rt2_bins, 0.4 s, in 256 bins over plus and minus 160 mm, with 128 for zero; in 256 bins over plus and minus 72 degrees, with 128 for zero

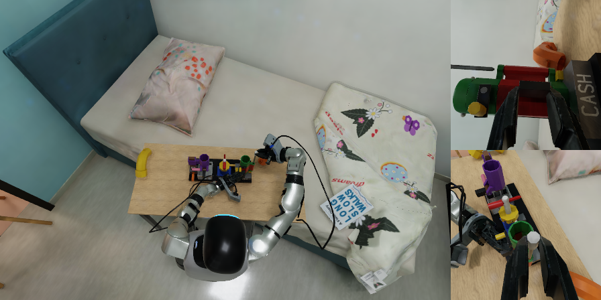R 390 -141 324, 31 80 -51, 93 -36 0, 12. L 357 -90 170, 54 -84 4, 1 -5 -100, 28. Camera -105 -14 1226, 48 1 -87, 6 -100 2

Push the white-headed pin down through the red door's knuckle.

0 128 127 124 128 128 128 255 128 128 128 129 128 128 255
